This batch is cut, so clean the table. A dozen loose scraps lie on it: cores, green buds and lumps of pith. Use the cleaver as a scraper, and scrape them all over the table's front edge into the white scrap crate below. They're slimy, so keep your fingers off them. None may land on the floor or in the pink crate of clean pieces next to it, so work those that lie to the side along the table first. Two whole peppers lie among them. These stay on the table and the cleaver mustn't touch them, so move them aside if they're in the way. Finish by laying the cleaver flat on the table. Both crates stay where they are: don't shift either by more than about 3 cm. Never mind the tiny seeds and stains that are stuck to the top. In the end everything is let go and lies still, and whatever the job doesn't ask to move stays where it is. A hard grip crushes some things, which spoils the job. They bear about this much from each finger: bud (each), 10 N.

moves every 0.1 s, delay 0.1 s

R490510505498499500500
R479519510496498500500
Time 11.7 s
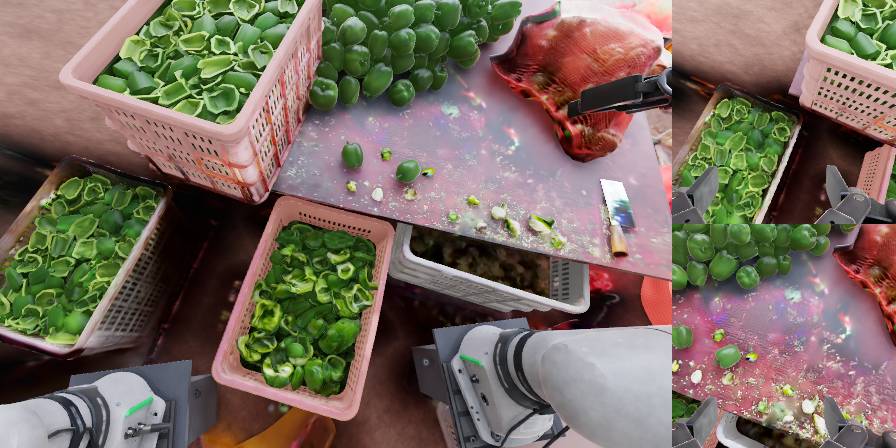C567 R601580330497588548599498510089e604531179 L381579303494588547599500512089e421532157

R475524513496498500500
R469529517495498500500
R467531519495498500500
R464533521494497500500
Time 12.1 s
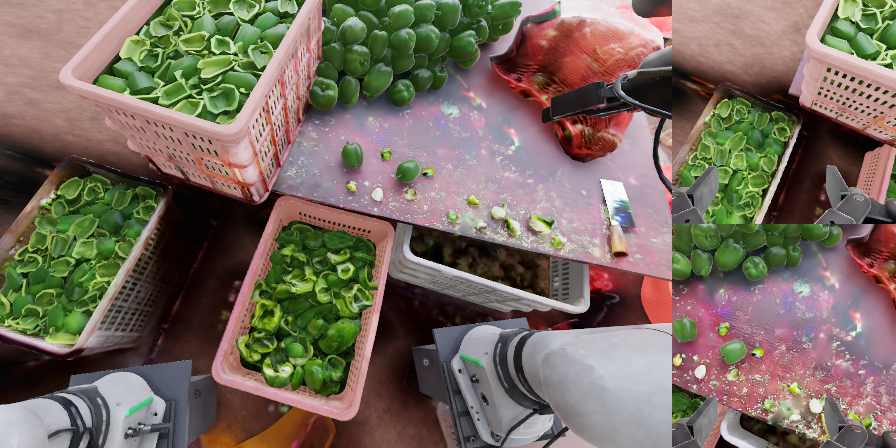C567 R595586332497590544599497513089e605526183 L381579303494588547599500512089e421532157

R471526517495498501500
R471526518495498501500
R470525519495498501500
R466526521495498501500
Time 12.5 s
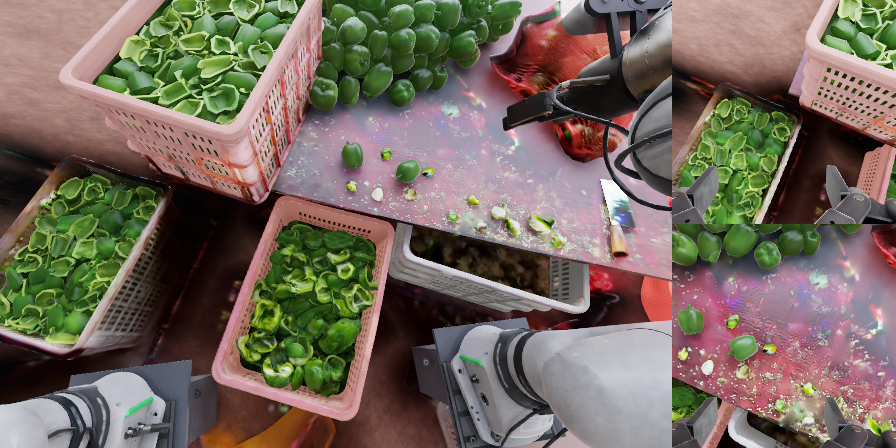C567 R586595336496592539599497517089e605518193 L381579303494588547599500512089e421532157

R471521519496499501500
R470522520495499500500
R469523521495499500500
R465526523494498500500
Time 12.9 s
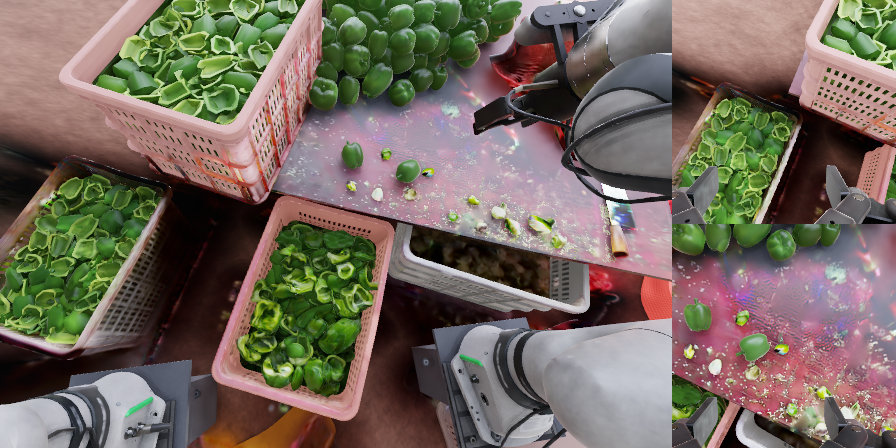C567 R578603340496594534598497520089e604512205 L381579303494588547599500512089e421532157

R471522520495499501500
R470524521495499501500
R468525522495498501500
R464528523495498500500
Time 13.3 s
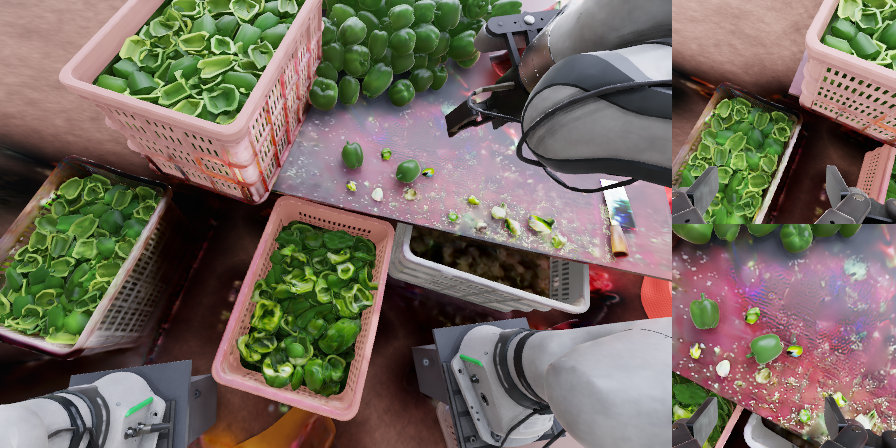C567 R570610344496596529597497522089e601506217 L381579303494588547599500512089e421532157

R469522520496499500500
R468524521495499500500
R467525522495499501500
R464528523495498501500
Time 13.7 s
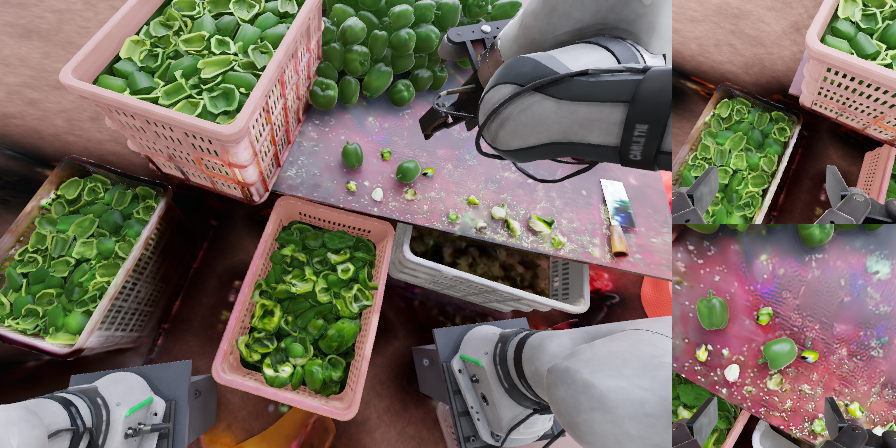C567 R562618348497597523597497525089e597504231 L381579303494588547599500512089e421532157

R470523520496499501500
R469525520495499500500
R467526521495499500500
R464528523495498500500
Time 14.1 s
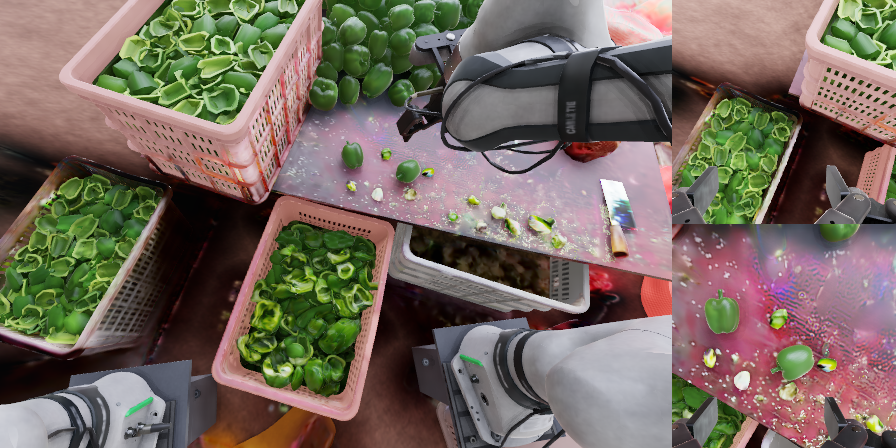C567 R554626352497598518596498528089e593503244 L381579303494588547599500512089e421532157

R469523520496499500500
R469525521496499500500
R468526522495499500500
R466529523495498499500
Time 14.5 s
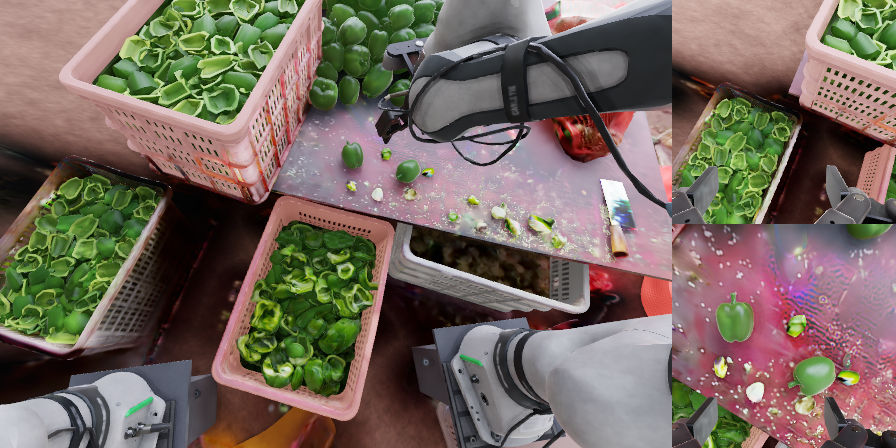C567 R545633357497599513595499531089e588505257 L381579303494588547599500512089e421532157

R471524519496498499500
R471525519495498498500
R472525519495498498500
R472524519495498497500
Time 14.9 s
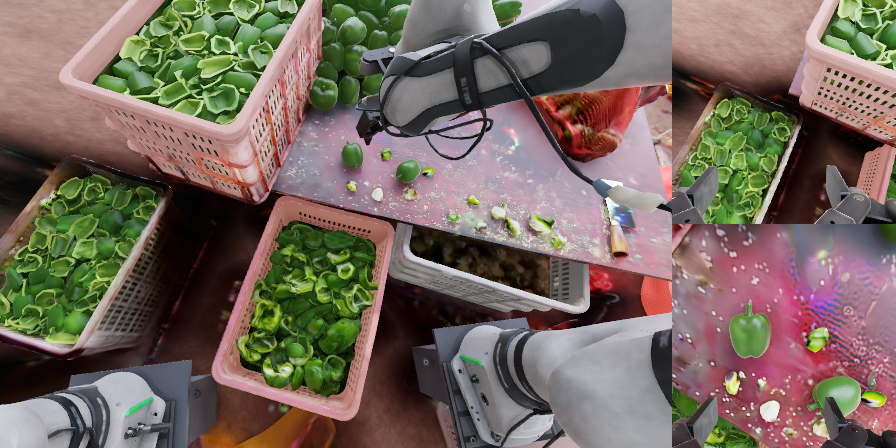C567 R536642361496600508594501533089e584509268 L381579303494588547599500512089e421532157

R474523518495499497500
R477520516496499497500
R481516514496499498500
R485512512497499498500
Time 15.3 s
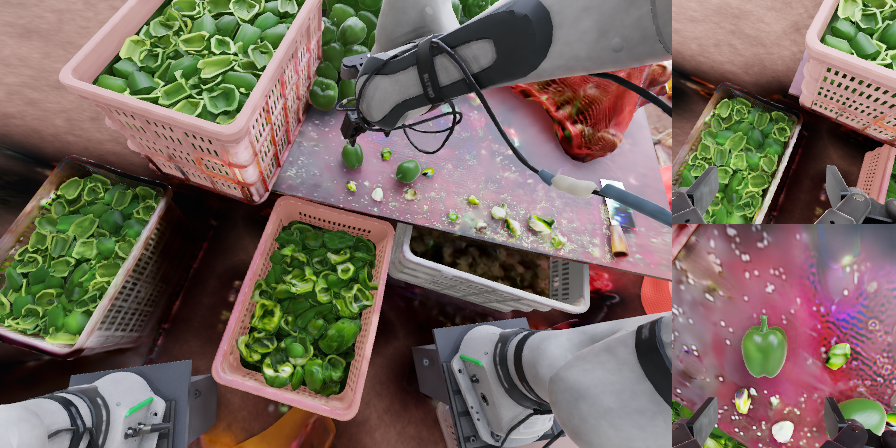C567 R529649365497600504593501536089e579514278 L381579303494588547599500512089e421532157

R489508510498500498500
R491505508
R492504507498500498500
R493503506
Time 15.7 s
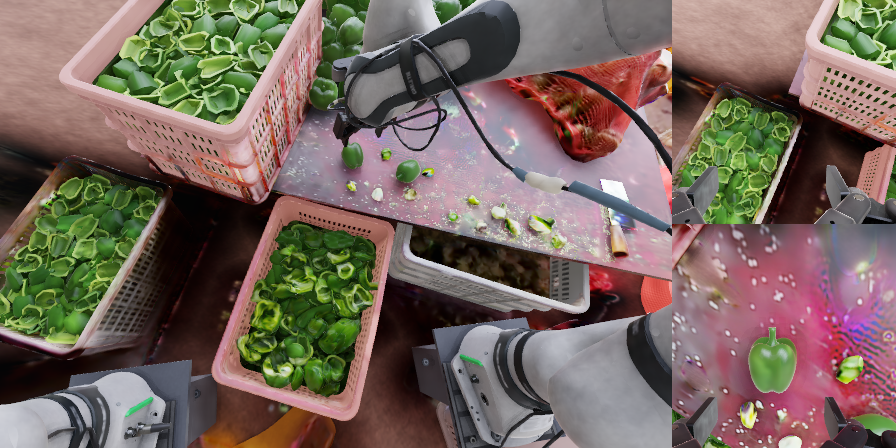C567 R525652367498600501593502536089e577518283 L381579303494588547599500512089e421532157

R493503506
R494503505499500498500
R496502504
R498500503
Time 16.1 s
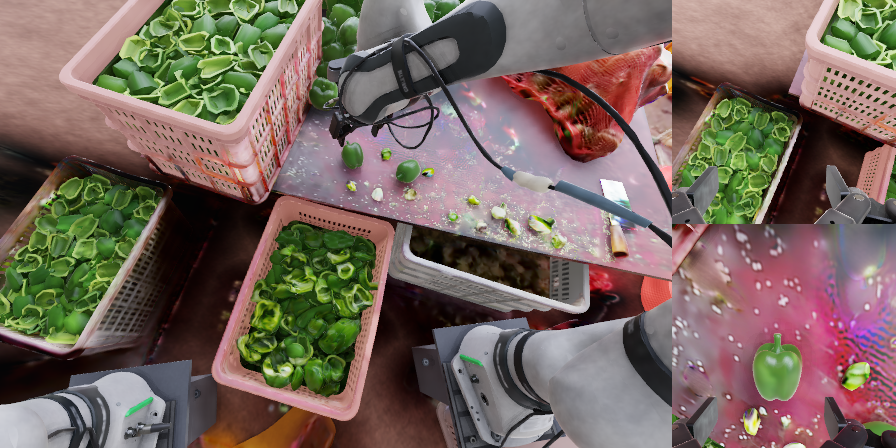C567 R523654368498600500593502537089e576520285 L381579303494588547599500512089e421532157

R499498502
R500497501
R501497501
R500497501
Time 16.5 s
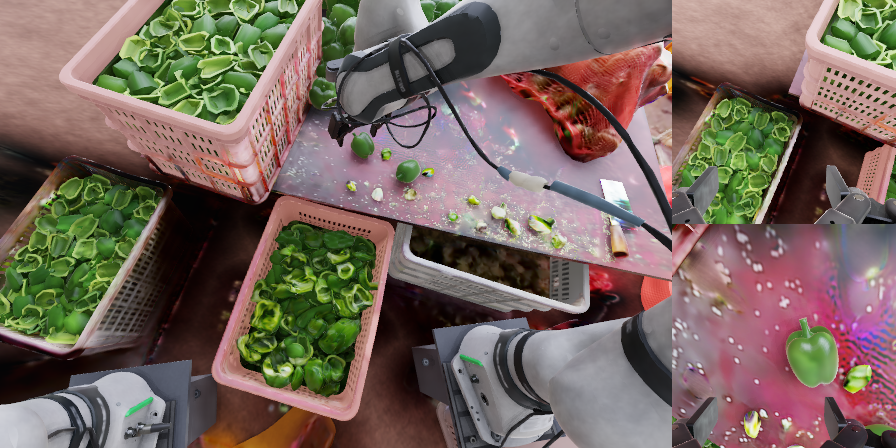C567 R523654369498600500593501537089e575520286 L381579303494588547599500512089e421532157

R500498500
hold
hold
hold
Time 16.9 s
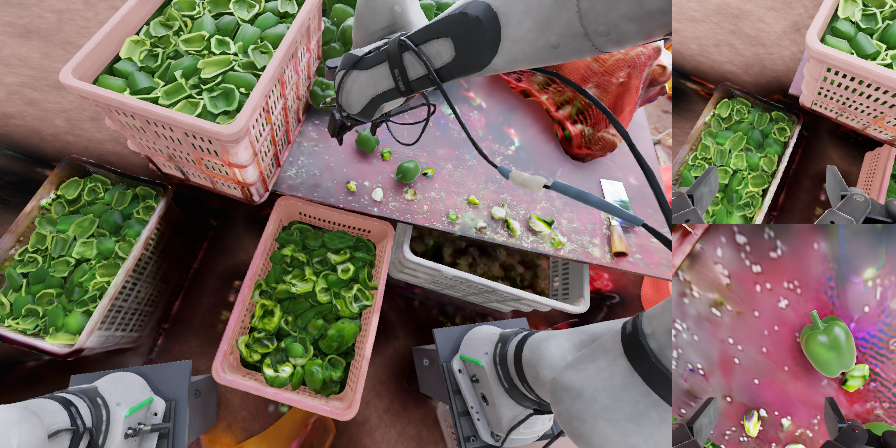C567 R523654369499600500593501537089e575520286 L381579303494588547599500512089e421532157

hold
R506501506500494500500
R511502512500489500500
R517503520500482500500
R521505527499478500500
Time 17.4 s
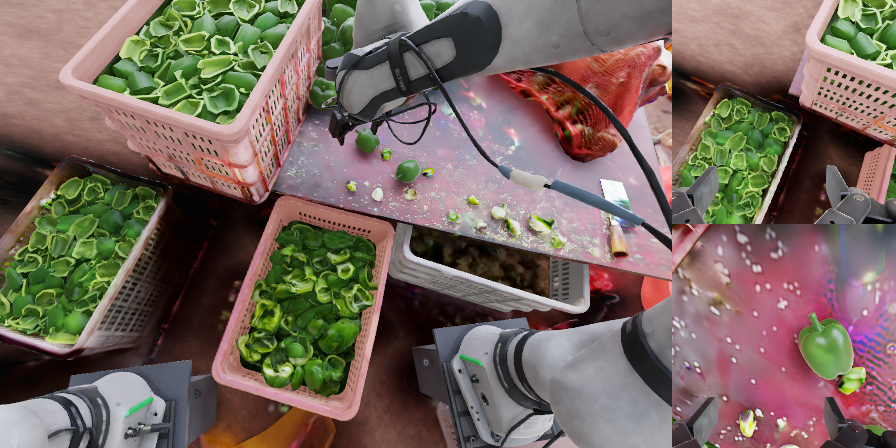C567 R524654370500600500591500541089e576521286 L381579303494588547599500512089e421532157

R523506530499475500500
R521506531499474501500
R518516528499476501500
R514524524499479501500
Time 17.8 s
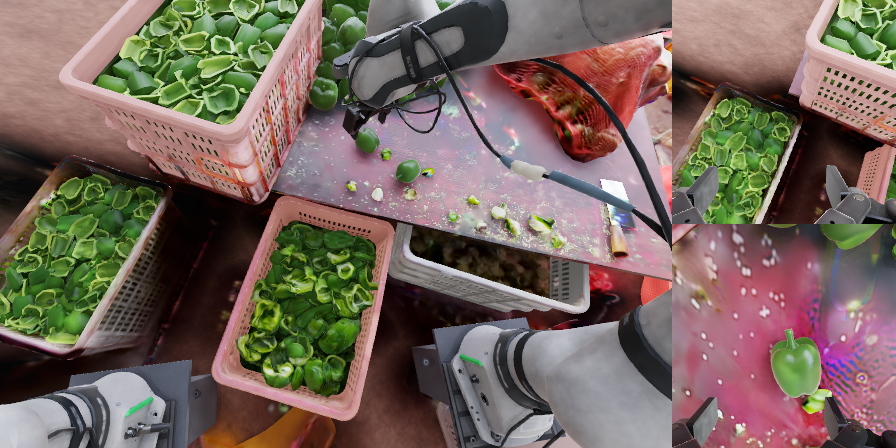C567 R531655378501600500580499561089e578523290 L381579303494588547599500512089e421532157

R508522516499485501500
R502525510500490502500
R498524507500494502500
R496522506501496502500
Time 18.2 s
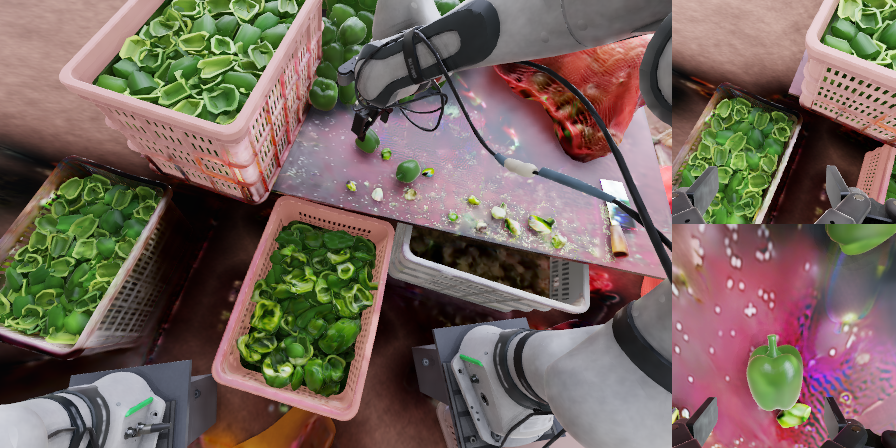C567 R535661382502600498571500570089e578527295 L381579303494588547599500512089e421532157

R496518506502497502500
R497516507502497503500
R497513506502497503500
R498512506502498502500
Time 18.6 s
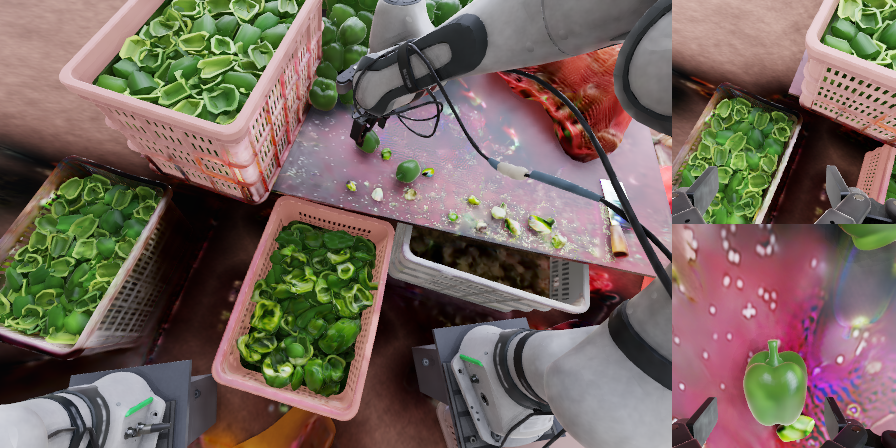C567 R535667382502600498570500571089e578530298 L381579303494588547599500512089e421532157

R499511506502498502500
R499510507502498502500
R499509507502498502500
R499509507502498502500
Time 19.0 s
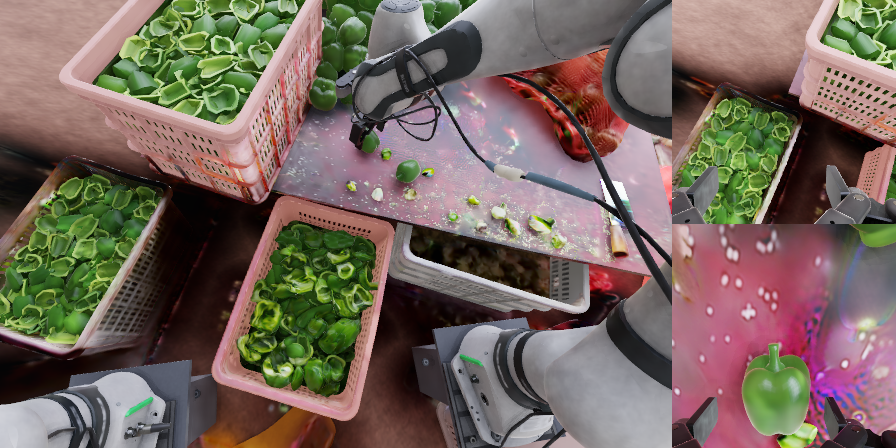C567 R534669382502600498570501572089e577531299 L381579303494588547599500512089e421532157

R500507507502498502460
R500505506502498502460
R500503506502498502460
R500502506502498502460
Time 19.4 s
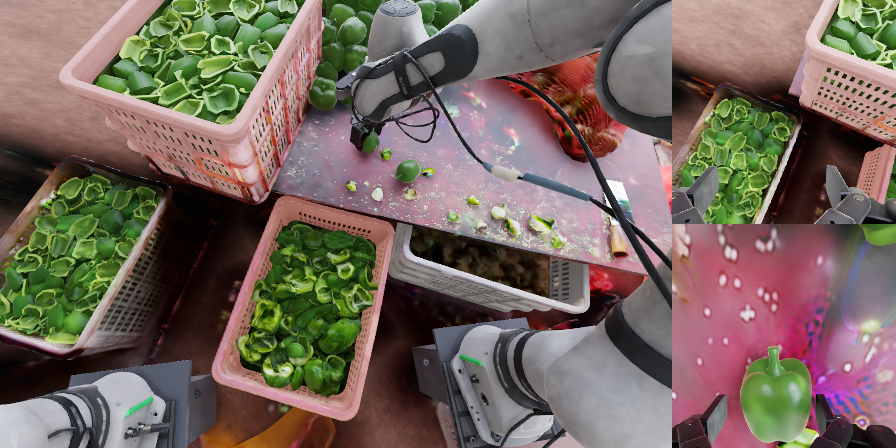C567 R534671382501600497570501572072e577532300 L381579303494588547599500512089e421532157

R500502506503498502460
R500502505502498502460
R500503503502498501460
R501503502501499501460
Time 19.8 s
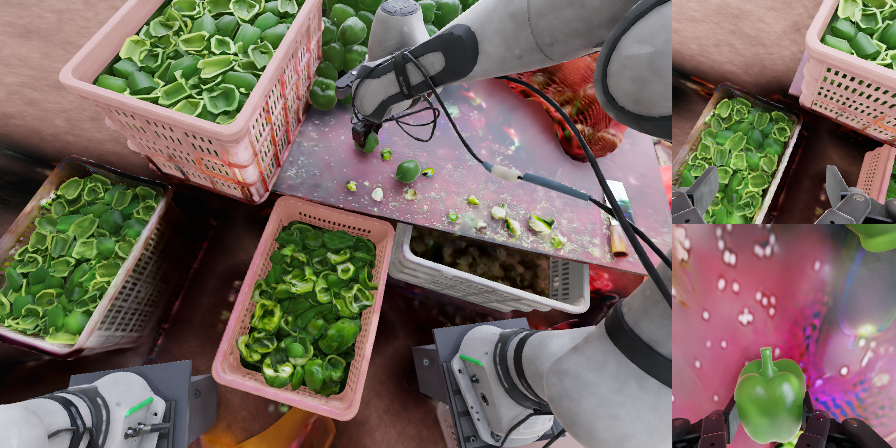C567 R534671383501600499569500572053e577532300 L381579303494588547599500512089e421532157

R501503501501500501460
R501503500
R501503500
R501503499
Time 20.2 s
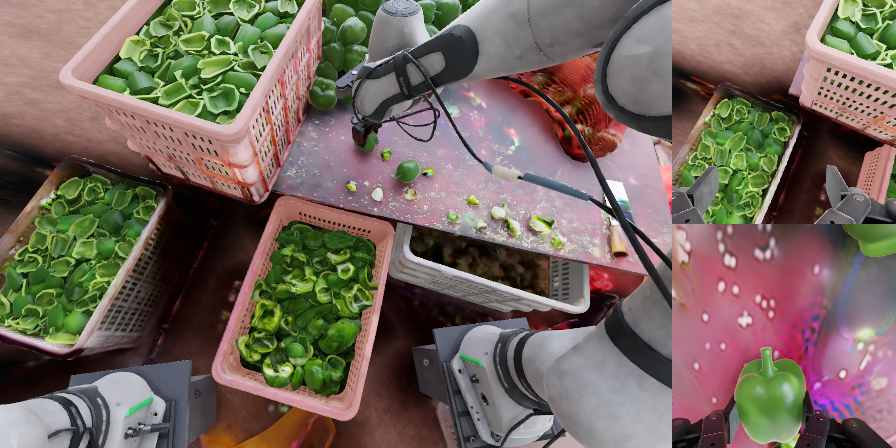C567 R534671383500600499569500573053e578532300 L381579303494588547599500512089e421532157

R501503499
R501503499
R501502499
R502502499
R502503499
R501502499
R501502499
R502502499
R502502499
R503484500
R504466501500502500490
R519456508500510500490
R532448515499517500490
R543454517498523500490
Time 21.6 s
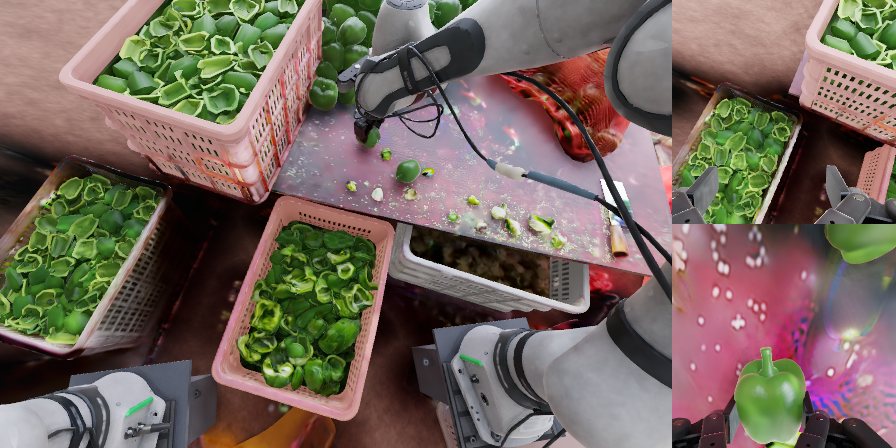C567 R536666386500600501571499571052e579531299 L381579303494588547599500512089e421532157

R546464517498525500490
R535476510497522500490
R531484509497522500490
R530487510497523500490
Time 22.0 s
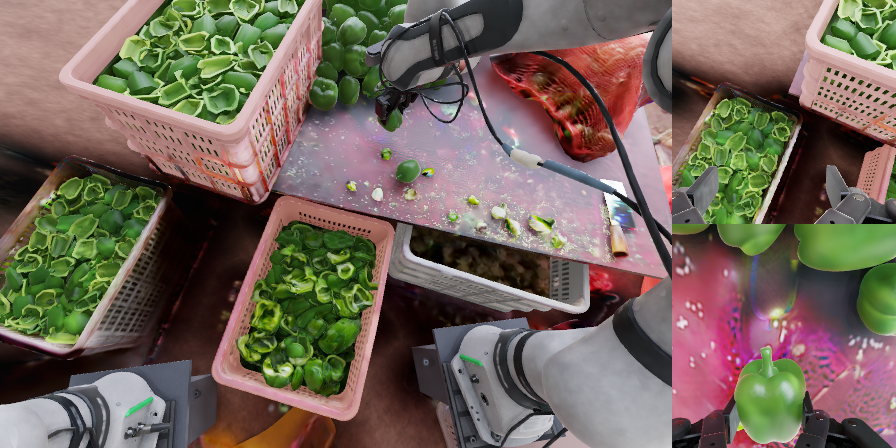C567 R550659394500600502584499555052e583528297 L381579303494588547599500512089e421532157

R524487509497520500490
R527489512497521501490
R530492515497523501490
R525494513497520501490
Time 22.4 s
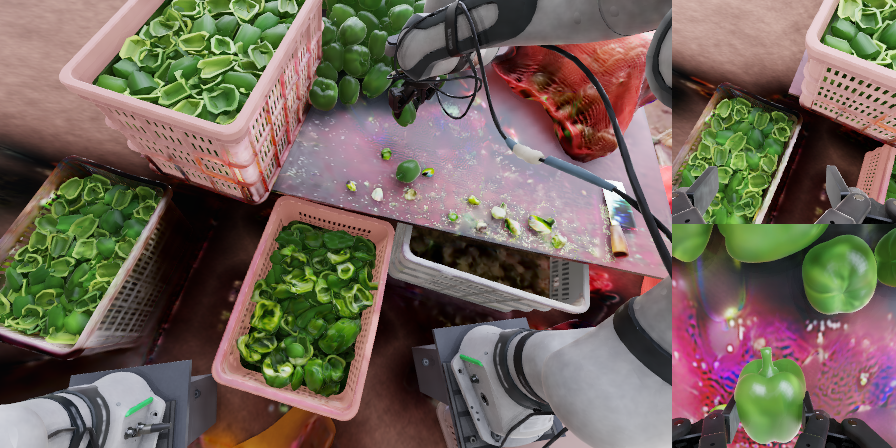C567 R560657398500600503593499538052e585528298 L381579303494588547599500512089e421532157

R527499516496521501490
R528502517496522501490
R522502515497520501490
R517509513497517501490
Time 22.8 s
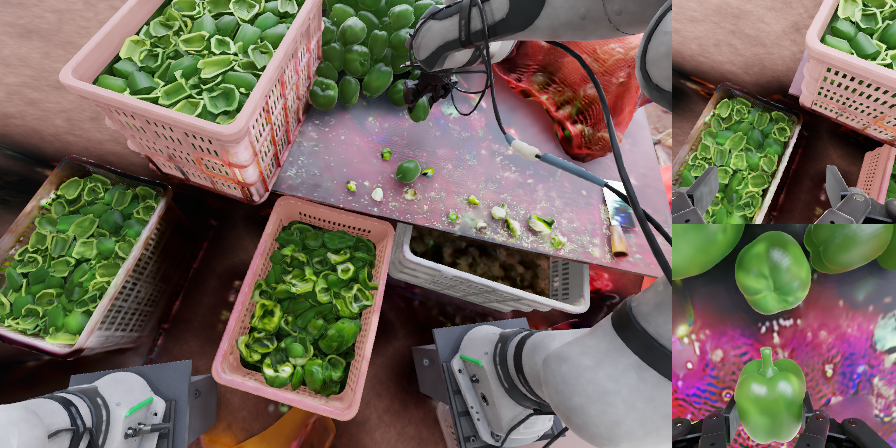C567 R571658403501600502598499520052e587531300 L381579303494588547599500512089e421532157

R511513509497514501490
R506515508497512501490
R503512507498510502490
R499510506498507502490
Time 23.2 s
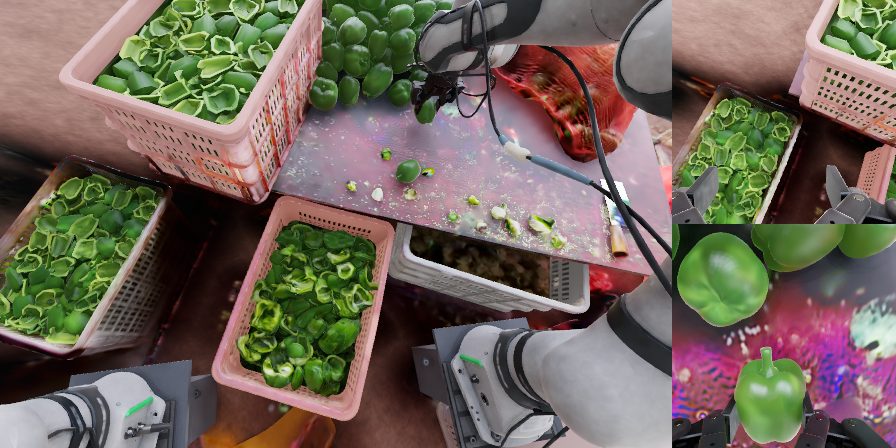C567 R577664405501600501600499508052e588534304 L381579303494588547599500512089e421532157

R496508505499506502490
R494506504499504501490
R493504503499504501490
R493503502499504501490
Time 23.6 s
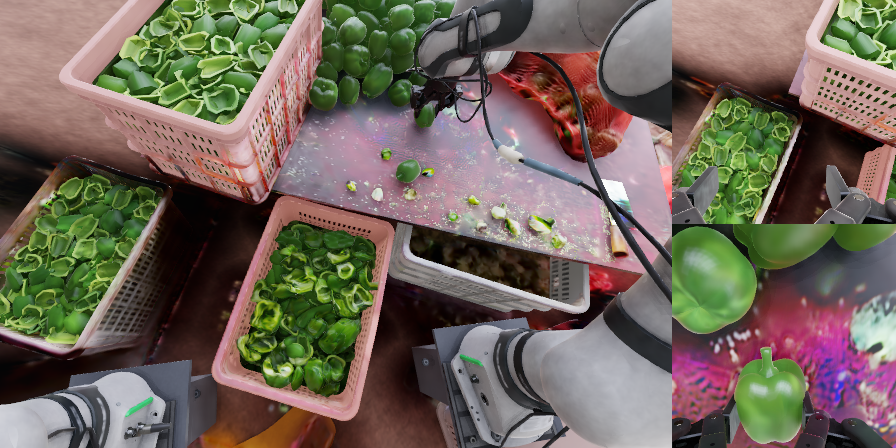C567 R578668406501600500600499506052e589537306 L381579303494588547599500512089e421532157

R493503503500504501490
R493503503500503501490
R493501502500503501490
R493500502499503501526
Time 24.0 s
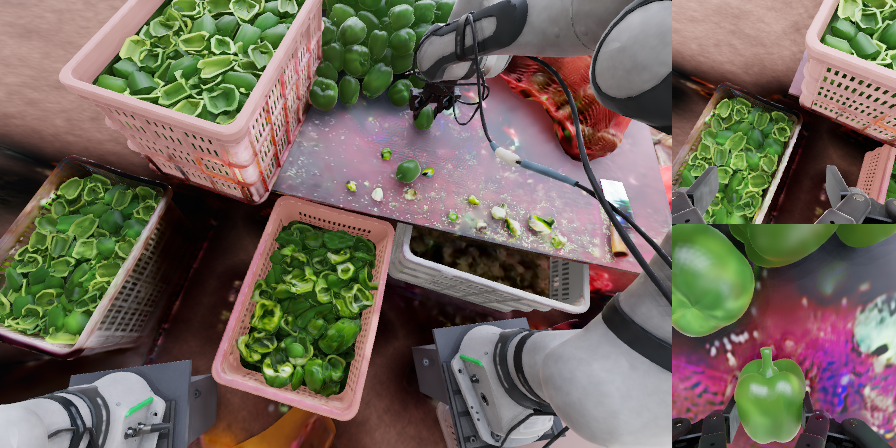C567 R578670406501600500600499505052e588539307 L381579303494588547599500512089e421532157

R493500502499503501526
R493500502499503501526
R493499502499503501519
R494498501499503501509
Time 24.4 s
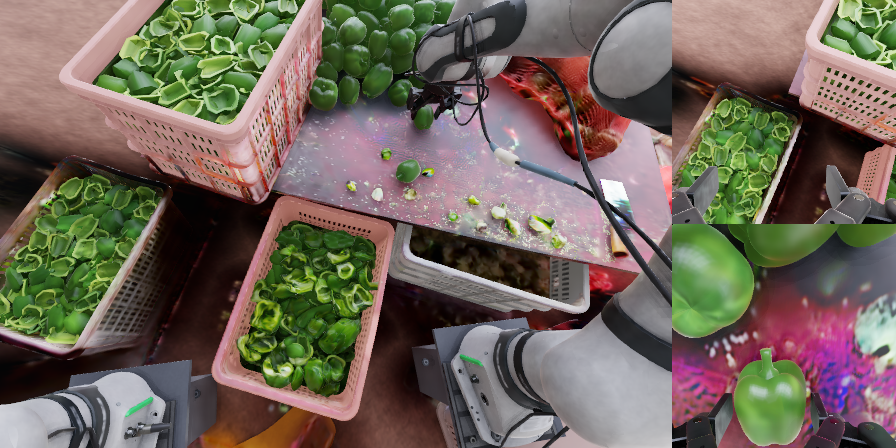C567 R578671406501600500600499505073e588539307 L381579303494588547599500512089e421532157

R494497501
R496497499
R498498498
R500499497
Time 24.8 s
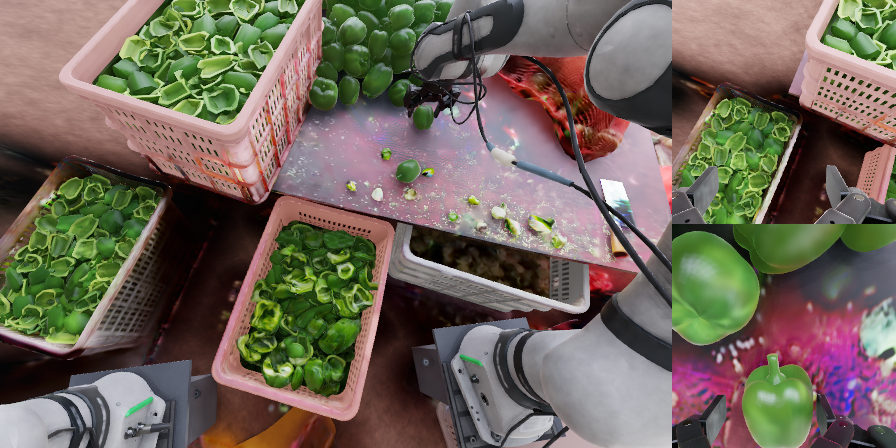C567 R576671407500600501600500503078e588540307 L381579303494588547599500512089e421532157

R501499497
R502500498
hold
hold
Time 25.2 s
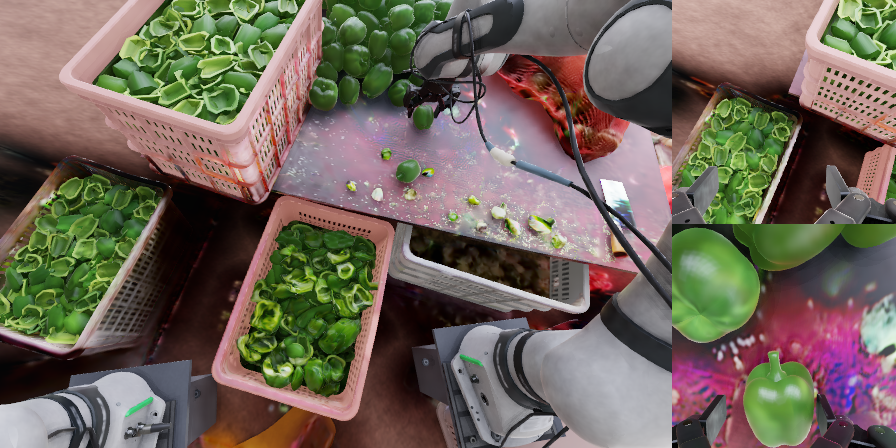C567 R576671407500600499600500503078e588540307 L381579303494588547599500512089e421532157

hold
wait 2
R500481500
R500462500
R496447486501506500511
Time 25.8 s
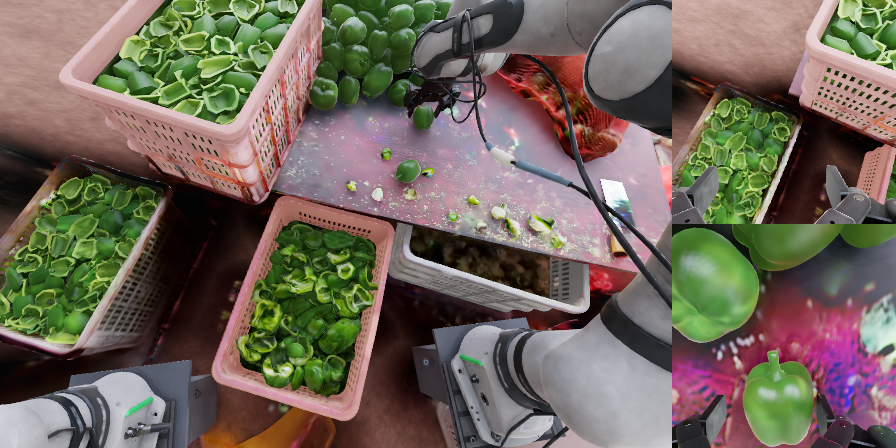C567 R576670407500600499600500503078e588539307 L381579303494588547599500512089e421532157

R492438470501512500511
R489450454500518500508
R488465441499520500500
R491480442499518500500
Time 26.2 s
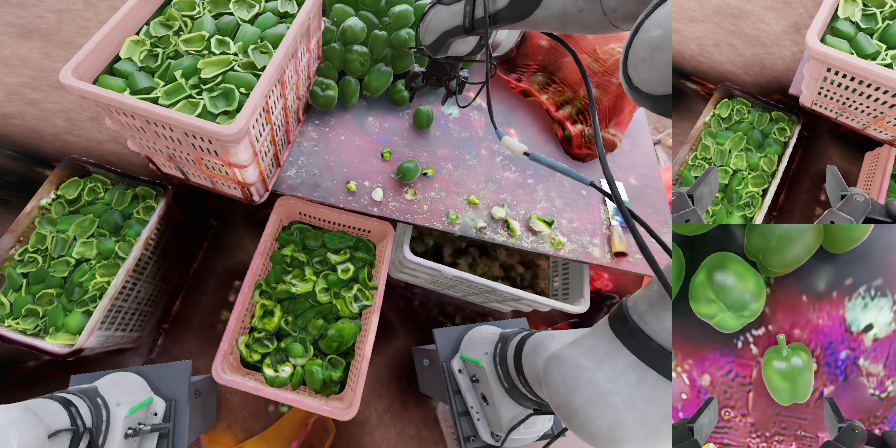C567 R573655404500600500600500491089e587531300 L381579303494588547599500512089e421532157

R492491441500519500500
R492495443501520500500
R494497450502518500500
R492497449502518500500
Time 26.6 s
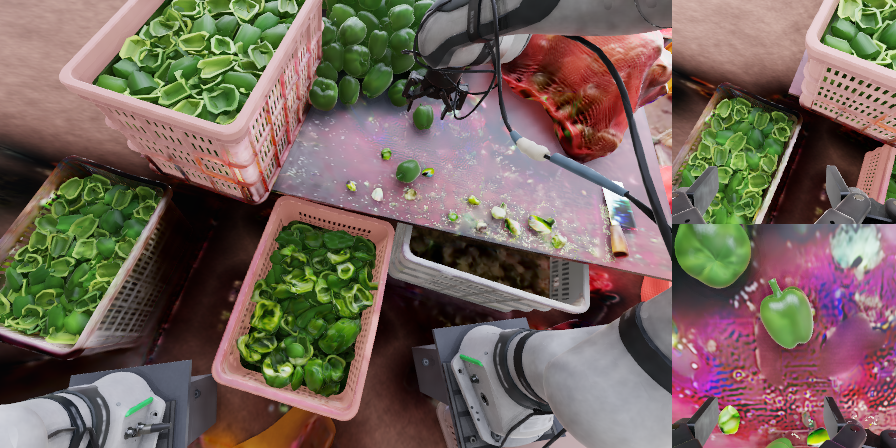C567 R569653390500600497596499471088e585523292 L381579303494588547599500512089e421532157

R491496448503520500500
R492496453503518500500
R492496453503517501500
R492496456503516501500
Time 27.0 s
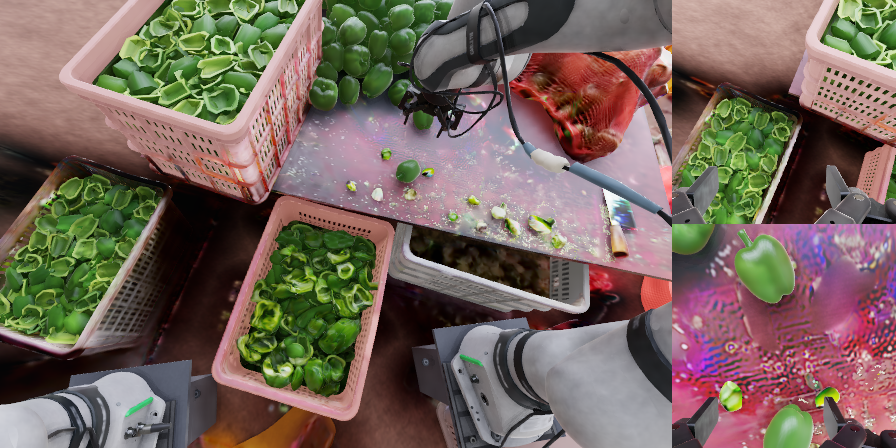C567 R566654378501600497589498454088e584518285 L381579303494588547599500512089e421532157

R494496460503515501500
R495496465503513500500
R496495470503511501500
R497495474503509501500
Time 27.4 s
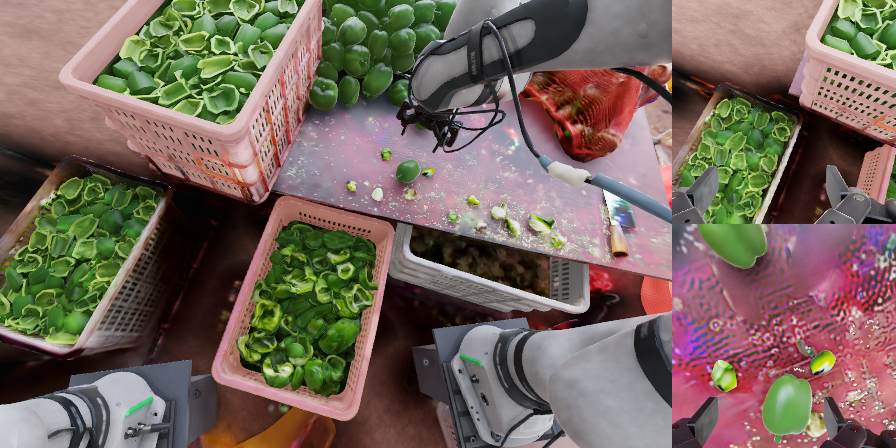C567 R563654368501600497581498441088e584514279 L381579303494588547599500512089e421532157

R498495478503507501500
R498496481503506501500
R498496483503505501500
R498496484503505501500
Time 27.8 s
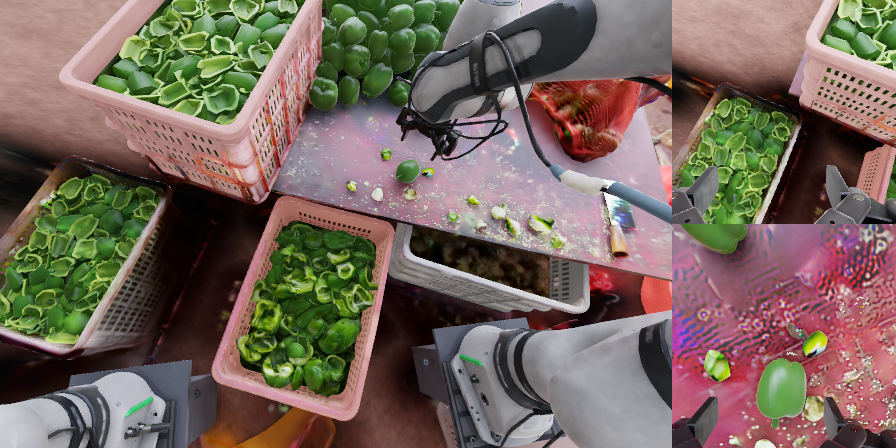C567 R562654363500600497576498435088e584512276 L381579303494588547599500512089e421532157

R498496485503504500500
R499496486503504500500
R499495489503502501500
R501495492503501501500
